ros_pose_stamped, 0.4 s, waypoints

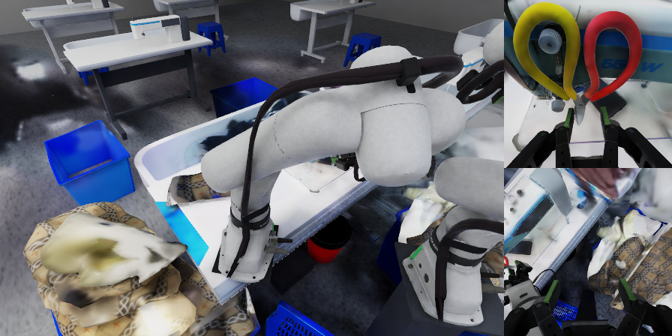R 348 -335 377, 45 0 -89, 0 -100 0, 86. L 368 3 92, 62 63 -47, 74 -66 10, 40. Camera -525 168 739, 75 15 -64, 20 -98 0
right_pose: {position: {x: 0.3476, y: -0.3348, z: 0.3774}, orientation: {x: -0.972, y: 0.002, z: -0.233, w: 0.000}}
right_gripper: {position: 0.0856}
left_pose: {position: {x: 0.3682, y: 0.0034, z: 0.0917}, orientation: {x: -0.773, y: -0.375, z: -0.483, w: 0.170}}
left_gripper: {position: 0.0403}

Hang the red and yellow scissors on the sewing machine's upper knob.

left_pose: {position: {x: 0.3576, y: -0.0097, z: 0.0839}, orientation: {x: -0.771, y: -0.374, z: -0.487, w: 0.170}}
left_gripper: {position: 0.0741}
